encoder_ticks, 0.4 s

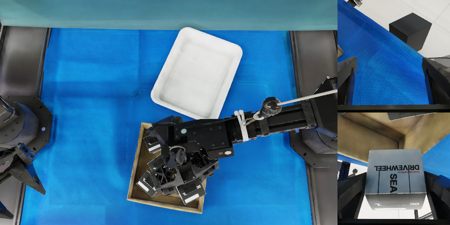R joints 9 24 -8 25 82 70, -158 -46 137, -37 -18 -91, 42 -91 1, 59. L joints -50 -55 59 0 30 0, -198 297 246, -63 -54 -56, -65 76 -1, 70. Camera -161 6 800, 28 0 -96, 2 -100 1
2154,2323,1958,2327,2986,2842,59,1484,1417,2714,2048,2395,2052,70

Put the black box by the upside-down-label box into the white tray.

2004,2328,1946,2245,3110,2528,54,1484,1417,2714,2048,2395,2052,70
